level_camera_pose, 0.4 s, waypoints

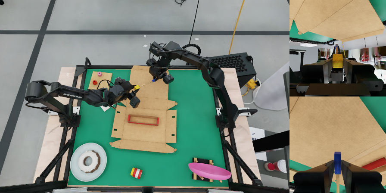R 59 899 511, -33 91 -27, 63 0 -78, 11. L -53 851 425, 70 43 57, -63 -1 78, 22. Camera 1012, -1 91 40, 100 1 0
R515725378467591473563500422011 L487713356570543557437499578022

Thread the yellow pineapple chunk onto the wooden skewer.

R515725378468591474563500423000 L487713357570543558437499577018
